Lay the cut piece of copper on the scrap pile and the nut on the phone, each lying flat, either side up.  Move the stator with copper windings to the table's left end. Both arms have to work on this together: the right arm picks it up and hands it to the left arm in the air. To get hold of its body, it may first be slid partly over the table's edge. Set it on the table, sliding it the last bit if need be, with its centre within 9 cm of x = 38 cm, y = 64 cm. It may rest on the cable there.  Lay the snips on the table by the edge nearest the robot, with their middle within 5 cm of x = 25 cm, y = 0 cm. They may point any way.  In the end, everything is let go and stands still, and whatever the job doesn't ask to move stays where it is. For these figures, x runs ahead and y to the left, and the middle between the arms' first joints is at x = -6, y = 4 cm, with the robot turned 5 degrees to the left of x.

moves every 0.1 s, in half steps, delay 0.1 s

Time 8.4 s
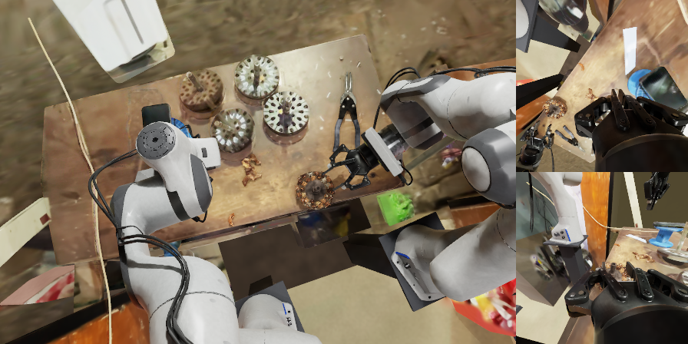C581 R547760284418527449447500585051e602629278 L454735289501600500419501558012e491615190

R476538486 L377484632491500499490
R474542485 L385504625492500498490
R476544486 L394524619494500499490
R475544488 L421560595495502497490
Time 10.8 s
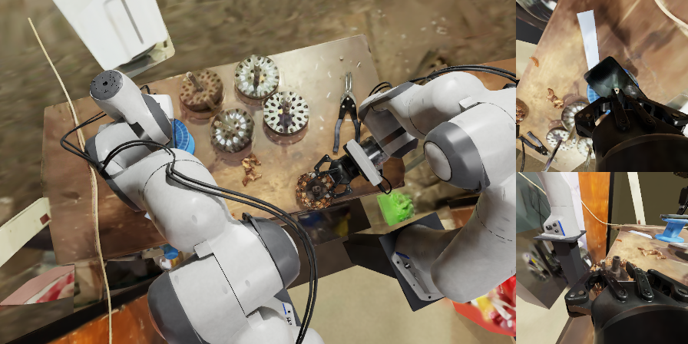C581 R538773279418526448447500585051e593638287 L427752316502600496419504558012e487631232

R504504500502502497460 L503498499500500500526
R504504500502502497460 L503498499500500500526
R504504500501502498460 L503498499500500500526
R504506500499502497461 L501498498500500500517
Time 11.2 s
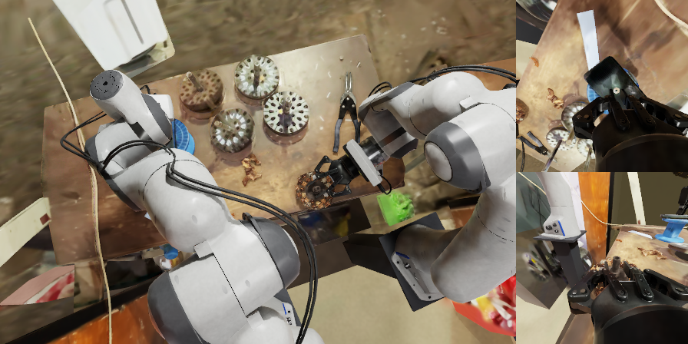C581 R538773279418526448447500584035e593638286 L427752316502600496419504558026e487631232

R505502503501502498470 L501498498500500500508
R506502506501502498478
R506502506501502498478
R506502506501502498478
R506502506
R506502506
R506502506
R506502506
R506478506 L501476498
R506454506 L501454498
R499406509 L513414494
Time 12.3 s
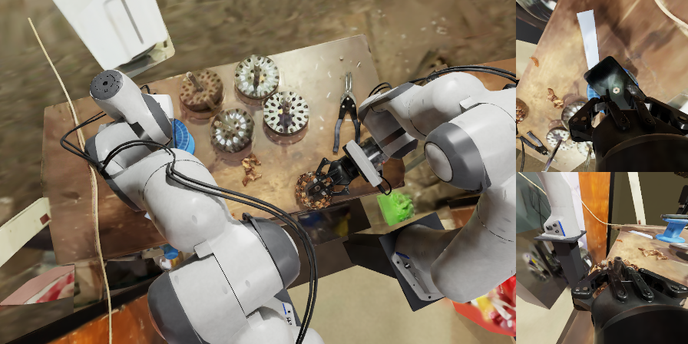C581 R538773278419526448446500584022e593637286 L427752317502600497419503558039e487630232

R494358510 L525382485
R472312516 L561370471499504497500
R450272515496498507490 L593372459501508494500
R420268518495498509490 L627402444505514491500
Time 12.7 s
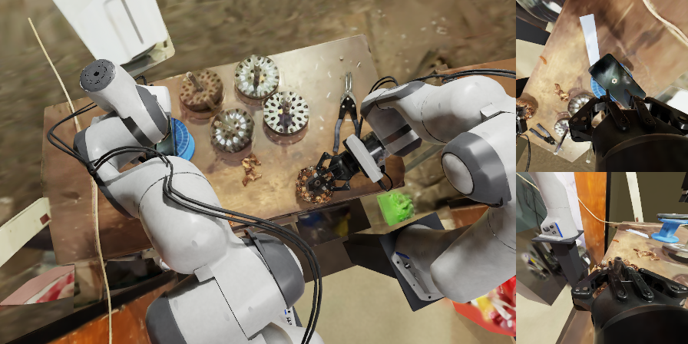C581 R537765283419531451448501586022e597631278 L430737318502600499421502561039e488626224

R401278519495496509490 L650432432506516490500
R386312521495494509490 L663458423506518490500
R375342529495496509490 L667468419506518490500
R386378533495498509490 L664472422509516492500
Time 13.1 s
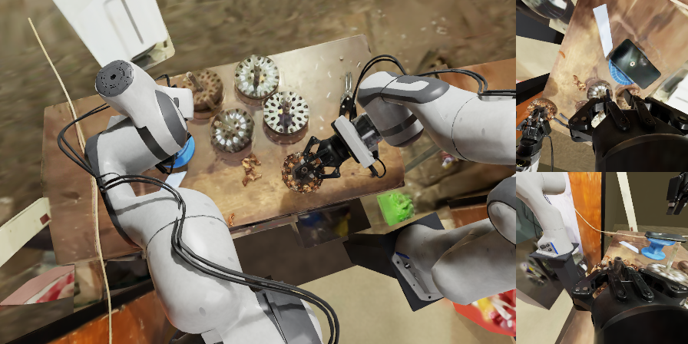C581 R523743288419532451448500585022e604621263 L450726313509600503427504569039e492619209

R400402532492498509490 L661470427511516493500
R434420522491498511490 L657470429513516494500
R460434516491500511490 L654470430513516494500
R477442512491500511490 L653470432514516492500
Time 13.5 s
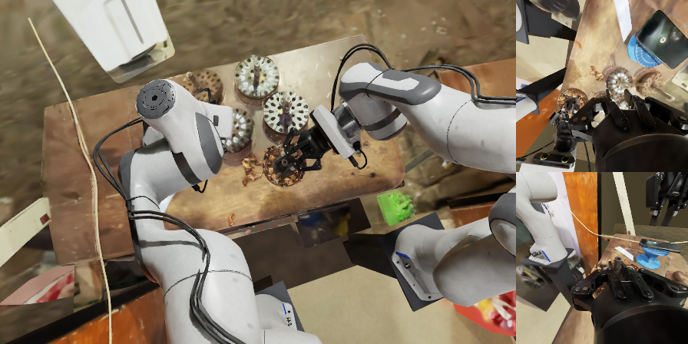C581 R511736292420533450447499585022e603620260 L474721306515599507436504577039e494615192

R483442509491500511490 L654472434514514492500
R483438506491500511490 L644474440515512490500
R482434508491500511490 L636476445513510489500
R484436504493500512490 L605482455510508490500
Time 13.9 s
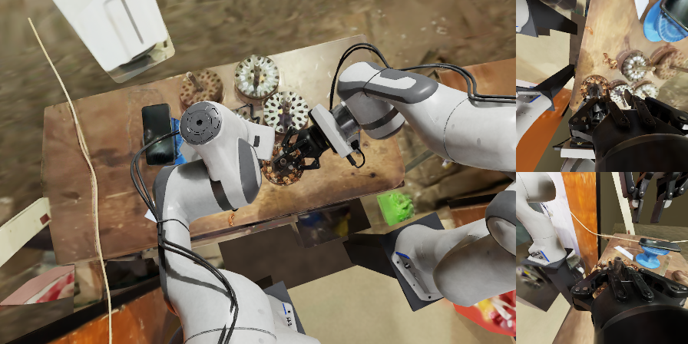C581 R510736293420533450447500585022e602620261 L496716298519597511445501583039e495615178

R489444498493498512490 L581486464508504493500
R498458492495498509490 L546494476505500496500
R505476491495498504490 L527498486
R507492492 L514502492502494497500
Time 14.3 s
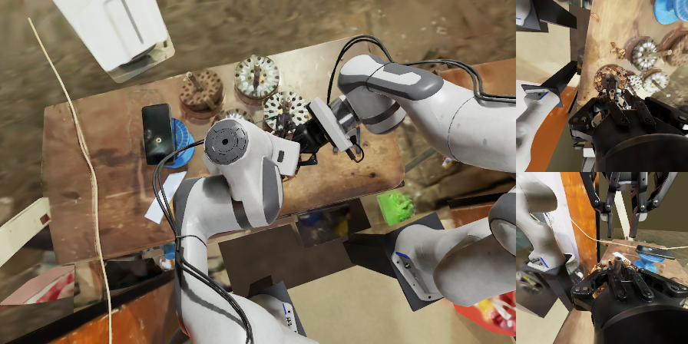C581 R508729294419528449447500585022e603620260 L507714294522596514450499586039e494616170

R508502493 L510502494499494497500
R508508493 L510504494499494497500
R508508493 L509502496499494497500
R505504496 L509502496
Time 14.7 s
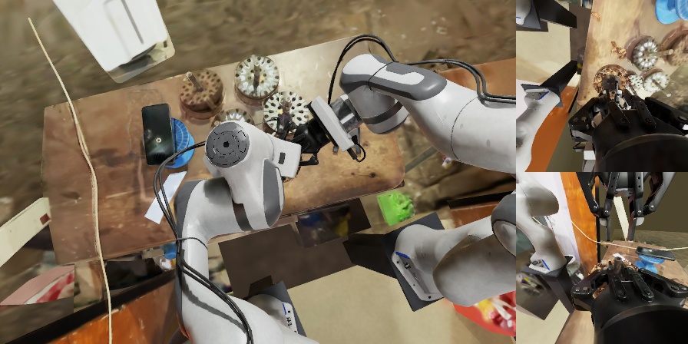C581 R508728293418527449447501585022e604620259 L507714293523596514449499586039e494616169

L506500497
L504500498
hold
hold
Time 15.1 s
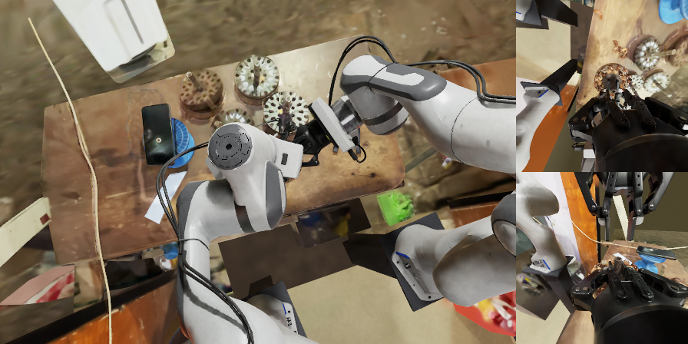C581 R508729293418527449447501585022e604620259 L509714293523596515447500585039e494616168

hold
hold
hold
hold
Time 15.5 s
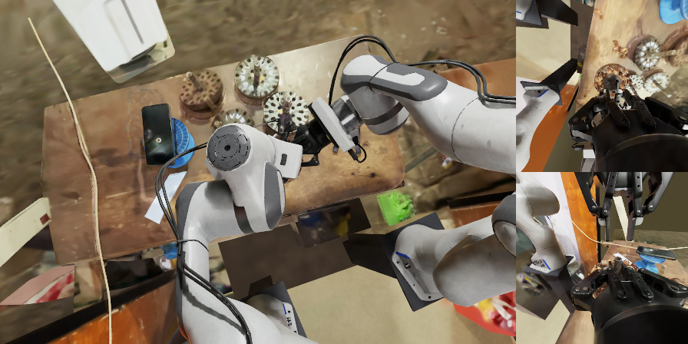C581 R509729293418527449447501585022e604619259 L508714293523596515447500585039e493617168

hold
hold
L508518507
L517536510
L521550512
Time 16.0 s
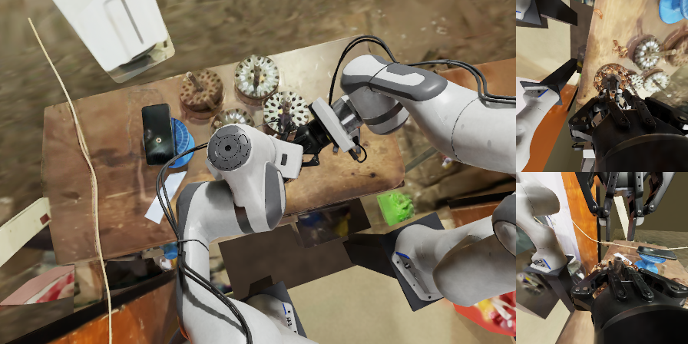C581 R509729293419528449447501585022e604619259 L509714293524596515447499585039e493616168

L521558515
L517552515
L513544514
L506530513
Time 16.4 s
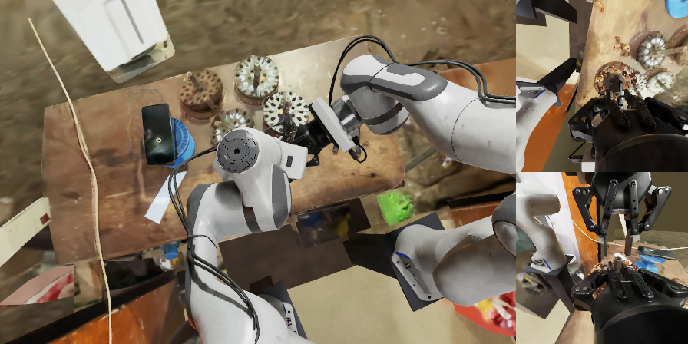C581 R509729293419528449447500585022e604619259 L512721294524596516447499585039e493616171

L503518511
L499510509
L500506507
L500506507
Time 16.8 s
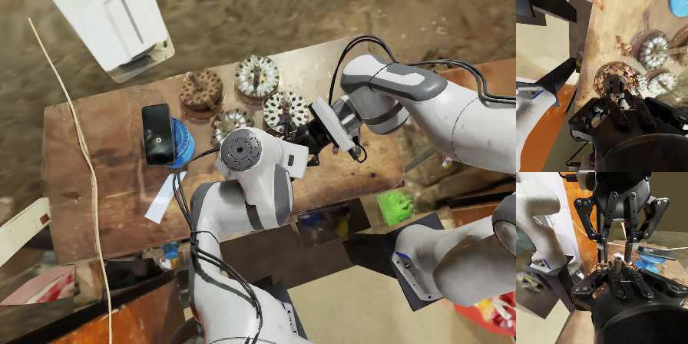C581 R509729293419528449447500585022e604619259 L512723294524596515446500584039e494615174

L500506507
L499504506
L499502506
L499500506
L497498505
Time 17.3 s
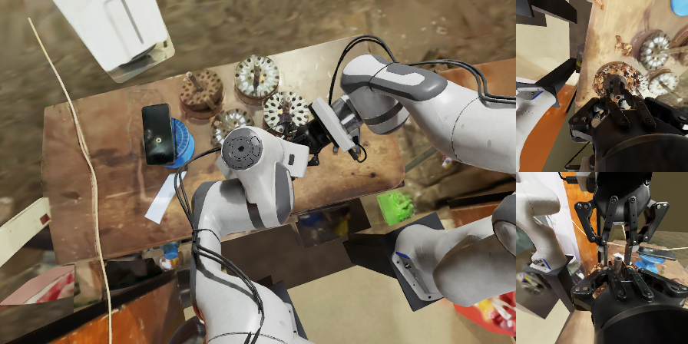C581 R509729293419528449447500585022e604619259 L513724295523596515447500585039e494615175

L496498502
L496498500
L497498498
L497498498
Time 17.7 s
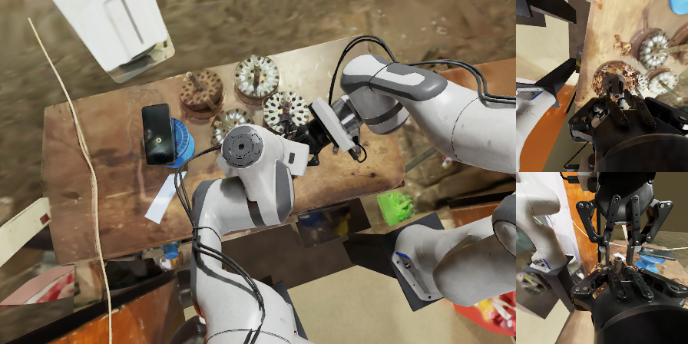C581 R509729293419528449447500585022e604619259 L513724295523596515447500585039e494615176

L498498496
hold
hold
hold
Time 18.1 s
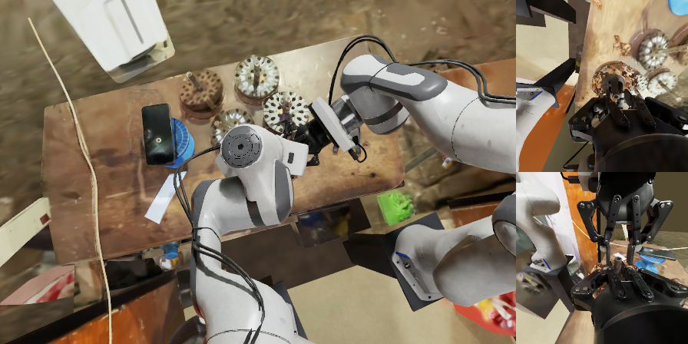C581 R509729293419528449447500585022e604619259 L512724296523596515447499585039e494615176

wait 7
L500500496500500500462
L501498498500500500462
L501498498500500500464
L501498498500500500475
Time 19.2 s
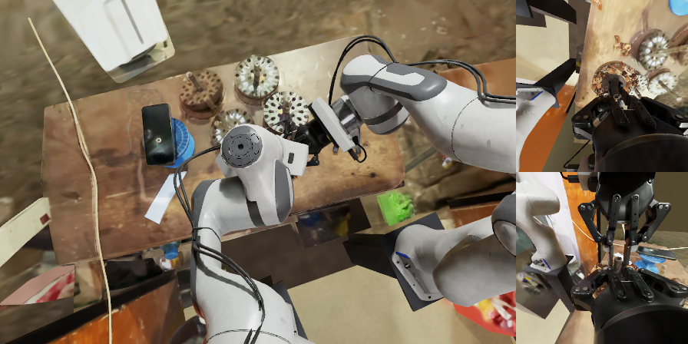C581 R509729293419528449447500585022e604620259 L512724295523596515447500585021e494615176

L501500498500500500484
L500500500500500500485
L500500500500500500485
L500500500500500500485
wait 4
R500500500500500500540
R500500500500500500540
